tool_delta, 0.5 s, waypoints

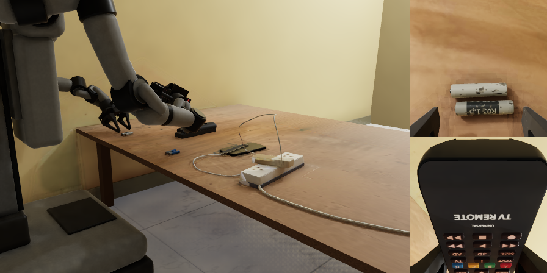R -150 168 1310, -50 -17 85, 49 -87 11, 46. L -329 316 1369, 61 71 -37, -52 0 -85, 57. Camera 341, 0 25 97, 100 0 0

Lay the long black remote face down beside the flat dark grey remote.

R482536485490502525454 L599466481497497530511
